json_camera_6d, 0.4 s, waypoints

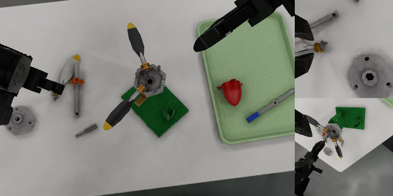R 105 -111 794, -67 44 61, -43 43 -79, 48. L -259 -30 1101, 25 16 96, -89 -34 29, 28. Camera 1082, 0 -29 -96
{"right": {"position": [0.105, -0.111, 0.794], "rotation": [0.608, 0.788, 0.100, -0.433, 0.434, -0.790], "gripper": 0.048}, "left": {"position": [-0.259, -0.030, 1.101], "rotation": [-0.372, 0.927, -0.053, -0.894, -0.342, 0.291], "gripper": 0.028}}

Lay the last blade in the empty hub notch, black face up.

{"right": {"position": [0.105, -0.110, 0.794], "rotation": [0.608, 0.787, 0.099, -0.434, 0.435, -0.789], "gripper": 0.049}, "left": {"position": [-0.257, -0.030, 1.112], "rotation": [-0.372, 0.927, -0.052, -0.894, -0.342, 0.289], "gripper": 0.027}}
